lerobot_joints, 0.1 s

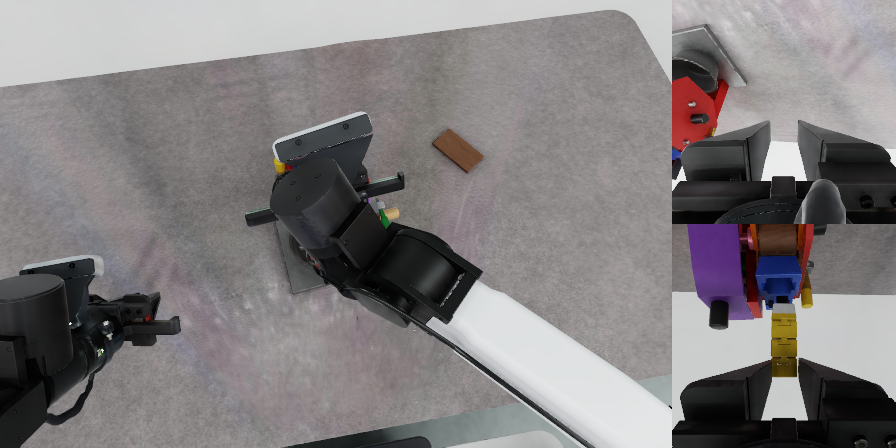R joints 43 105 103 -36 29 23, 424 -14 295, 84 12 -53, -12 99 4, 22. L joints -12 72 67 -48 5 -5, 324 216 208, 56 -22 -80, 19 97 -14, 22. Camera 162 1 748, 38 -6 -92, -16 -99 0
{"right_j1.pos": 42.7, "right_j2.pos": 104.7, "right_j3.pos": 103.3, "right_j4.pos": -36.4, "right_j5.pos": 28.6, "right_j6.pos": 22.9, "right_grip.pos": 24, "left_j1.pos": -12.0, "left_j2.pos": 71.7, "left_j3.pos": 67.1, "left_j4.pos": -47.8, "left_j5.pos": 5.2, "left_j6.pos": -5.0, "left_grip.pos": 24}

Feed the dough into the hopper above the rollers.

{"right_j1.pos": 43.1, "right_j2.pos": 105.3, "right_j3.pos": 103.2, "right_j4.pos": -37.0, "right_j5.pos": 30.2, "right_j6.pos": 23.1, "right_grip.pos": 22, "left_j1.pos": -12.0, "left_j2.pos": 71.7, "left_j3.pos": 67.1, "left_j4.pos": -47.8, "left_j5.pos": 5.2, "left_j6.pos": -5.0, "left_grip.pos": 25}
